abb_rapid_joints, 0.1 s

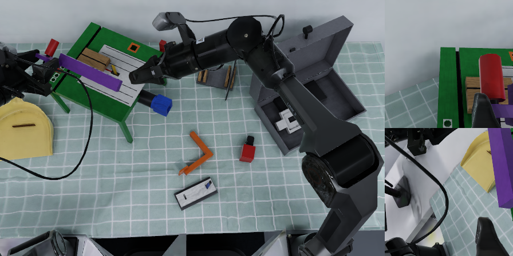R joints 28 109 -102 62 65 -30, 331 86 307, -6 89 -45, 64 -31 -70, 36. L joints 25 76 -53 -75 49 92, 380 294 286, 81 -40 -42, -44 -90 2, 42. Camera 0 2 847, 37 -3 -93, -1 -100 3
T_ROB_R: MoveAbsJ [28.4,109.2,-102.0,61.9,65.3,-30.3], vmax, fine, tool0;
T_ROB_R: g_MoveTo 35.7;
T_ROB_L: MoveAbsJ [25.2,75.5,-52.9,-75.5,49.0,91.7], vmax, fine, tool0;
T_ROB_L: g_MoveTo 41.8;

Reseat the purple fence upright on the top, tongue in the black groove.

T_ROB_R: MoveAbsJ [26.7,110.8,-106.0,71.2,64.2,-23.1], vmax, fine, tool0;
T_ROB_R: g_MoveTo 35.9;
T_ROB_L: MoveAbsJ [25.3,75.5,-52.9,-75.5,49.0,91.7], vmax, fine, tool0;
T_ROB_L: g_MoveTo 0.0;
